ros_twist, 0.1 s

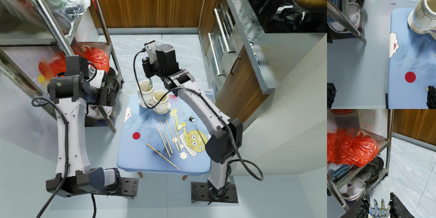R 469 114 336, 74 57 -36, 62 -79 1, 23. L 280 273 304, 49 0 -87, -2 -100 -1, 94. Camera -102 19 869, 52 1 -85, 5 -100 2

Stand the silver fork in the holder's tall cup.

right_twist: {linear: {x: 0.020, y: 0.030, z: -0.008}, angular: {x: -0.01, y: -0.02, z: -0.03}}
right_gripper: {position: 0.016}
left_twist: {linear: {x: 0.000, y: 0.000, z: 0.000}, angular: {x: 0.00, y: 0.00, z: 0.00}}
left_gripper: {position: 0.094}
